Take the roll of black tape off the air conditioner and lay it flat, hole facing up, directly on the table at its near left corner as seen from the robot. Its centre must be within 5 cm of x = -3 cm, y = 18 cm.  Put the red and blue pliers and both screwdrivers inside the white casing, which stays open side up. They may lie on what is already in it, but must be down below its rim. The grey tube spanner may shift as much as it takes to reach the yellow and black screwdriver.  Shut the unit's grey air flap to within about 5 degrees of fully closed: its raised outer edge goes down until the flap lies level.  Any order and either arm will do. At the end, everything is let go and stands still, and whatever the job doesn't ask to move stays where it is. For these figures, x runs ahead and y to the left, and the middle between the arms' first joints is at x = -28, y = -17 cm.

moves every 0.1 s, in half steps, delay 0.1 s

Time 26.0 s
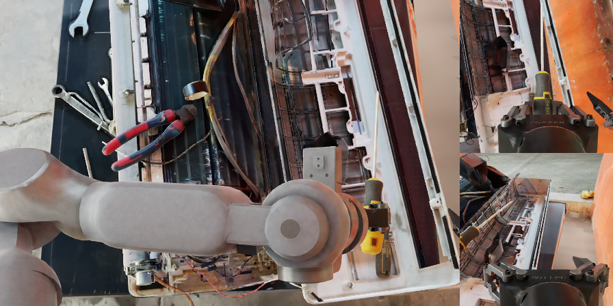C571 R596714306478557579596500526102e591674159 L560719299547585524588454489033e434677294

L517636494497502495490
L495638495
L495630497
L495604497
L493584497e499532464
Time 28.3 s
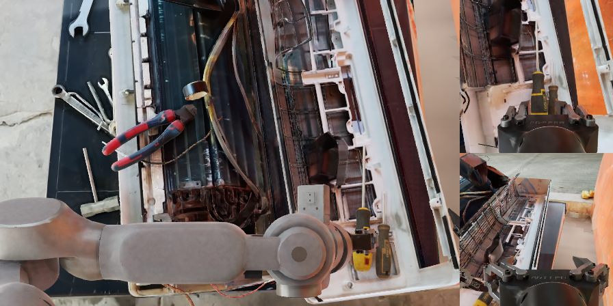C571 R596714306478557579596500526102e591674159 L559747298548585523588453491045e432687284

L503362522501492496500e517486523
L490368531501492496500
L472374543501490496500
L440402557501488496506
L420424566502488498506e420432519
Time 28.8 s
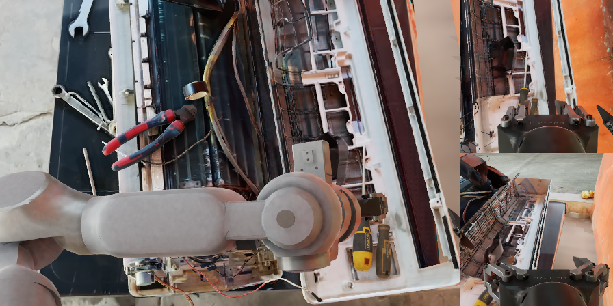C571 R596714306478557579596500526102e591674159 L553714307547584527587451499046e428679289

L400456570502490500505e396428503
L397470574504490497500
L391486567500490500500
L393486567500490498500
L392488569502490498500
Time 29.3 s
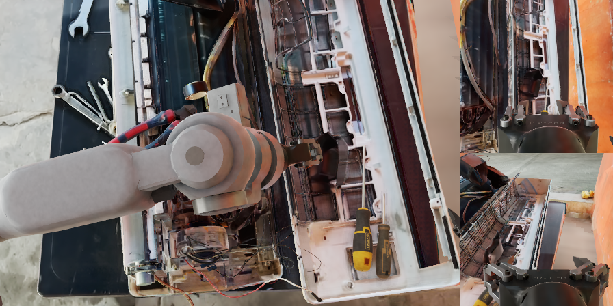C571 R596714306478557579596500526102e591674159 L528708322545584530587451506050e407667285

L390490572500488500500e422454447
L390490570500488500505e432456449
L391486574502490500505
L390488572500490498505
L390490572500488498500
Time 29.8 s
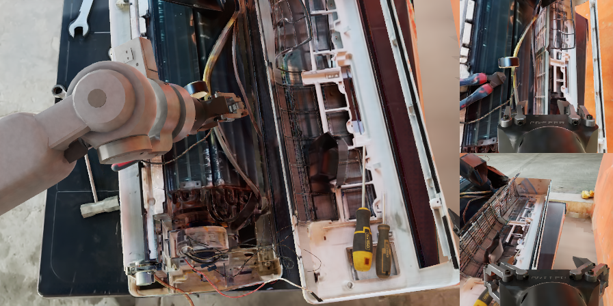C571 R596714306478557579596500526102e591674159 L500707339543584533586451513054e389657272

L408506566500488500500e479496466
L432524557500492500500e494510479
L468532535
L488530523
L504518509
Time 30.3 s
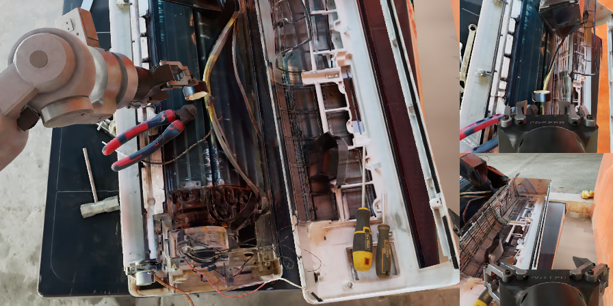C571 R596714306478557579596500526102e591674159 L483711352541584535585451519056e385655265

L502508502
hold
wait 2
L507512505500498500500
L514524507500496500500
L520536508
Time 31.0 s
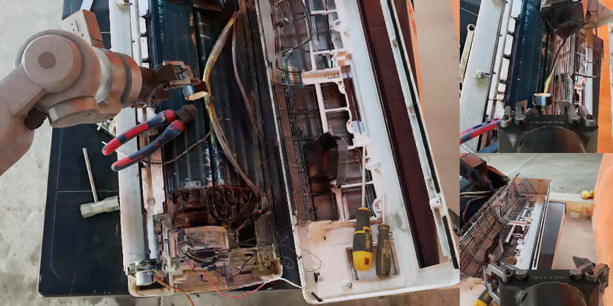C571 R596714306478557579596500526102e591674159 L485714353540584536585451520056e386657266

L519538510
L514532509
L507524507
L503510505500498500469
L500504502500498500469
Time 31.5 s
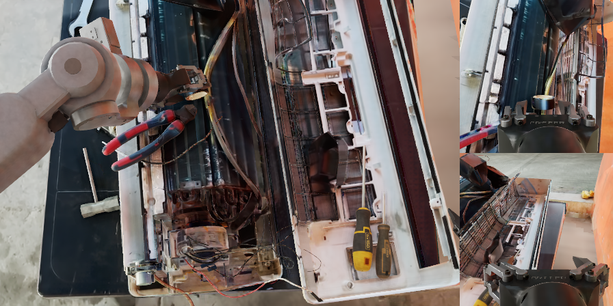C571 R596714306478557579596500526102e591674159 L488721356540584536585451520052e389661268

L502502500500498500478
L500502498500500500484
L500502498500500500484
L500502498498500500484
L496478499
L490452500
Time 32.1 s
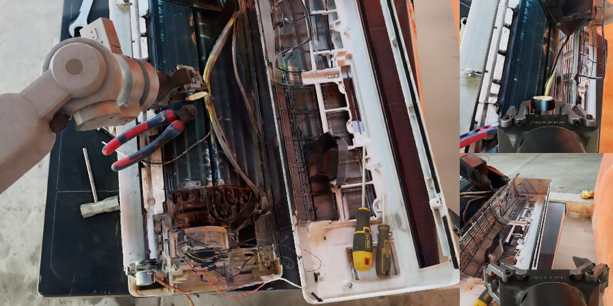C571 R596714306478557579596500526102e591674159 L488721355540584536585451521042e389661269

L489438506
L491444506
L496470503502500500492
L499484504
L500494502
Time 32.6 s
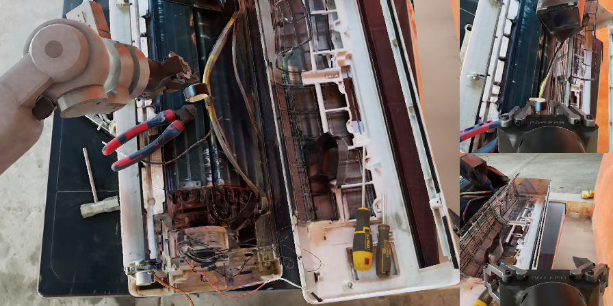C571 R596714306478557579596500526102e591674159 L486712355540585535585451522026e388657269

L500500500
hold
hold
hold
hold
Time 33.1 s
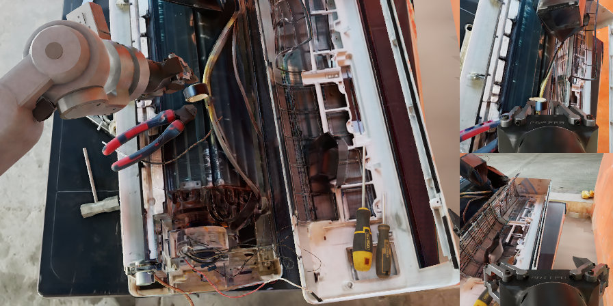C571 R596714306478557579596500526102e591674159 L486712355540585536585451522026e388658269

L502500498497500507508
L501504496497500513508
L507506494495500515516
L505510493493498518512
L505508495495498517518
L503510495495500517513
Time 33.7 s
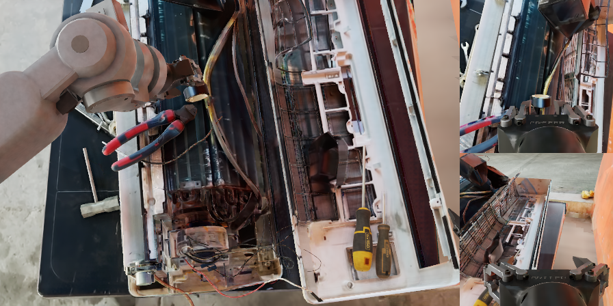C571 R596714306478557579596500526102e591674159 L487714354528590532590463524044e393658275

L507524503496500511508
L510536510e510492516
L504534507e500486508
L500522508
L500508508502500502470
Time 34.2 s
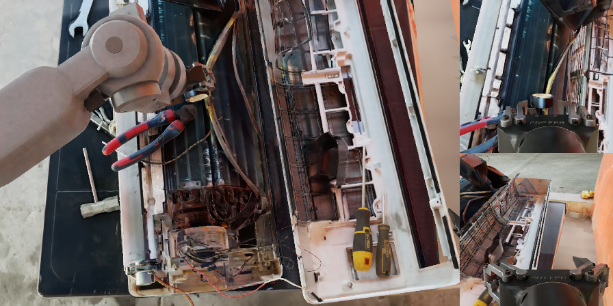C571 R596714306478557579596500526102e591674159 L488720354522593531592470525053e396658280

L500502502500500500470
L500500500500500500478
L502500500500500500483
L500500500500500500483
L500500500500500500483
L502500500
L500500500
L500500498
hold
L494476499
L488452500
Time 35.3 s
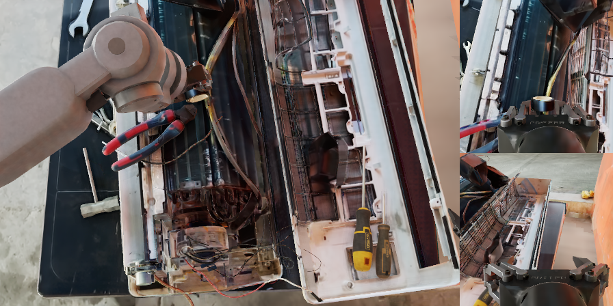C571 R596714306478557579596500526102e591674159 L488720354522593531592470525042e396657281

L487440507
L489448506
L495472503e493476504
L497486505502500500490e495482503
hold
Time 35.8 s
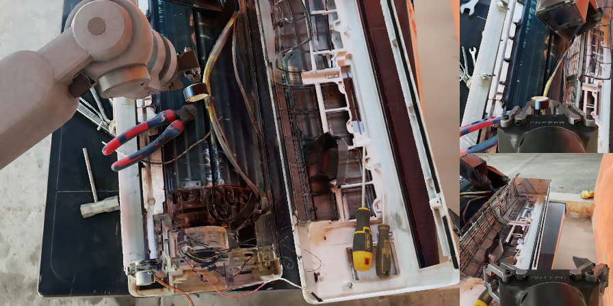C571 R596714306478557579596500526102e591674159 L486710355522592531592469525026e394653281

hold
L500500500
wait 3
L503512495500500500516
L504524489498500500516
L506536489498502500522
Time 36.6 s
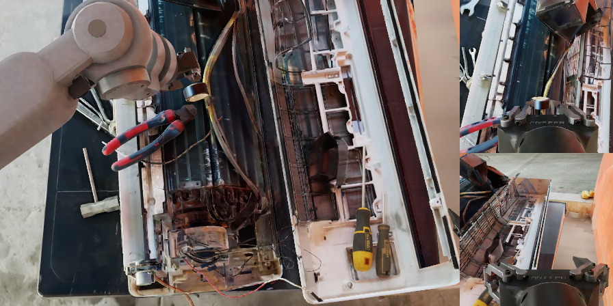C571 R596714306478557579596500526102e591674159 L486712354522592531592470525037e394653281

L509540496498502500514
L508540500498500500508
L506536507e506500507
L504528507e504496507
L502520510
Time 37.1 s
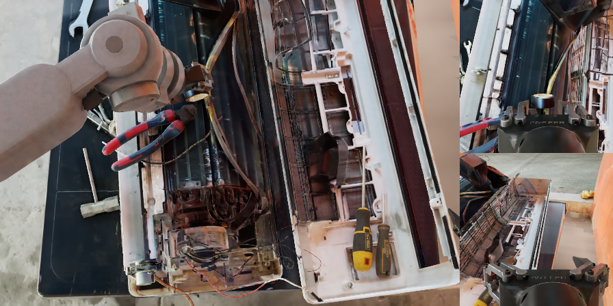C571 R596714306478557579596500526102e591674159 L488721354522593530592470524049e395655281

L501510506500500500474
L500504502500500500474
L500502500500500500481
L498502500500500500483
L498504500498500500483
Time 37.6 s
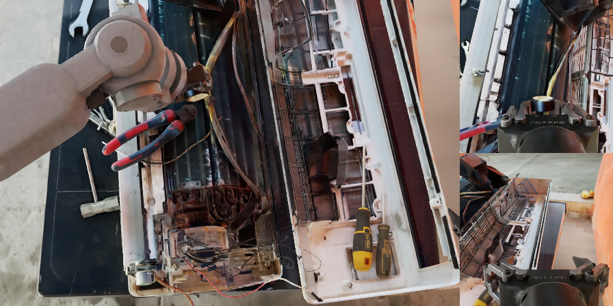C571 R596714306478557579596500526102e591674159 L488722355523592531592469524042e396655282

L498504500498498500483
L498500500
L496498499
L496496499
L496494499
